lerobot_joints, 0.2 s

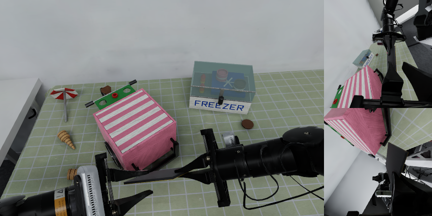R joints 26 82 -37 85 52 22, 199 -14 195, 6 91 -42, -84 -18 -51, 5. L joints -20 64 -13 66 -54 -10, 175 62 206, 34 -91 -24, -84 -17 -51, 30. Camera 17 9 606, 66 3 -75, 0 -100 -5
{"right_j1.pos": 26.0, "right_j2.pos": 81.9, "right_j3.pos": -36.9, "right_j4.pos": 85.4, "right_j5.pos": 52.4, "right_j6.pos": 22.2, "right_grip.pos": 5, "left_j1.pos": -20.1, "left_j2.pos": 64.4, "left_j3.pos": -13.0, "left_j4.pos": 65.7, "left_j5.pos": -53.9, "left_j6.pos": -9.6, "left_grip.pos": 30}

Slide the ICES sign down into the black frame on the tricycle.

{"right_j1.pos": 26.0, "right_j2.pos": 81.9, "right_j3.pos": -36.9, "right_j4.pos": 85.4, "right_j5.pos": 52.4, "right_j6.pos": 22.2, "right_grip.pos": 0, "left_j1.pos": -23.4, "left_j2.pos": 66.7, "left_j3.pos": -14.2, "left_j4.pos": 62.2, "left_j5.pos": -51.9, "left_j6.pos": -7.5, "left_grip.pos": 30}
